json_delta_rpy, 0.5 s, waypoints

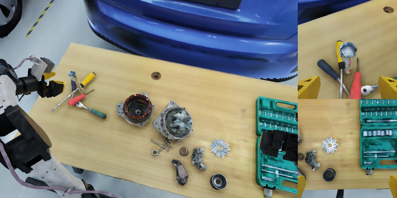R 274 -276 314, 44 -1 -90, 1 -100 2, 94. L 378 498 178, 73 -36 -58, -44 -90 1, 66. Camera 47 37 824, 46 12 -88, 26 -97 0

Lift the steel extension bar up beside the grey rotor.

{"left": {"position": {"x": 53.7, "y": -22.8, "z": -33.3}, "rotation": {"roll": -1.5, "pitch": -1.8, "yaw": -0.6}, "grip": 0.69}}
